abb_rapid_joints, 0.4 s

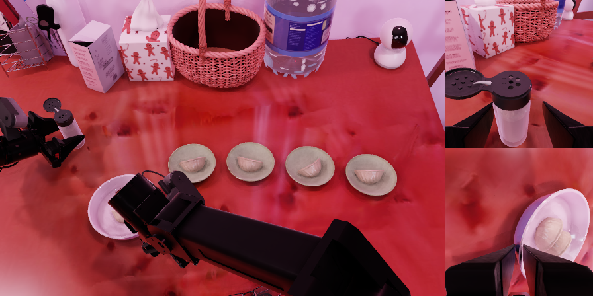R joints 55 136 104 -25 7 96, 332 169 26, 39 39 -83, 54 64 55, 10. L joints 21 135 85 9 59 37, 544 365 47, 67 -66 -34, -70 -72 0, 59. Camera 8 -18 708, 60 6 -79, 6 -100 -3
T_ROB_R: MoveAbsJ [55.2,135.6,103.6,-24.7,7.1,95.7], vmax, fine, tool0;
T_ROB_R: g_MoveTo 9.7;
T_ROB_L: MoveAbsJ [21.1,135.4,85.3,8.6,59.4,37.2], vmax, fine, tool0;
T_ROB_L: g_MoveTo 58.8;

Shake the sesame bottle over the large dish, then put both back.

T_ROB_R: MoveAbsJ [56.0,135.5,103.6,-24.1,5.7,95.5], vmax, fine, tool0;
T_ROB_R: g_MoveTo 0.0;
T_ROB_L: MoveAbsJ [21.1,135.4,85.0,9.4,58.7,36.7], vmax, fine, tool0;
T_ROB_L: g_MoveTo 58.3;
